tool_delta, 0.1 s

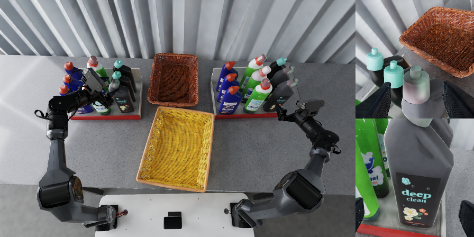R 486 759 433, -18 42 89, 98 3 19, 97. L -263 665 468, 49 45 75, 65 38 -66, 55. Camera 926, 1 90 44, 100 -1 0

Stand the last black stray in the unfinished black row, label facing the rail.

R508471478490490506501 L476532460490491486501
